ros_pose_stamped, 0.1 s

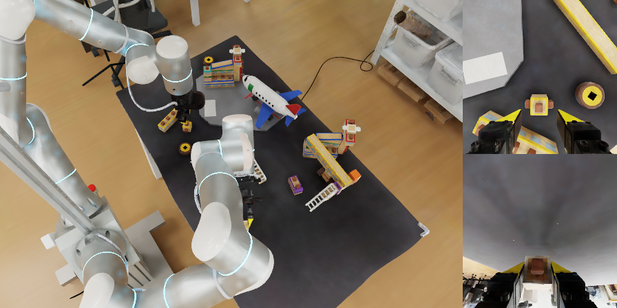R 453 -288 43, -35 -63 -69, 88 -47 -1, 31. L 507 194 84, 1 0 -100, -70 -71 0, 45. Camera 181 -611 1260, 28 41 -87, 83 -56 0
right_pose: {position: {x: 0.4528, y: -0.2881, z: 0.0433}, orientation: {x: 0.788, y: 0.474, z: -0.340, w: 0.195}}
right_gripper: {position: 0.0311}
left_pose: {position: {x: 0.5073, y: 0.1941, z: 0.0836}, orientation: {x: -0.925, y: 0.381, z: -0.004, w: 0.000}}
left_gripper: {position: 0.0449}

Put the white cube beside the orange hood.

right_pose: {position: {x: 0.4494, y: -0.2527, z: 0.0827}, orientation: {x: 0.765, y: 0.547, z: -0.325, w: 0.103}}
right_gripper: {position: 0.0000}
left_pose: {position: {x: 0.5074, y: 0.1941, z: 0.0838}, orientation: {x: -0.925, y: 0.380, z: -0.004, w: 0.000}}
left_gripper: {position: 0.0459}
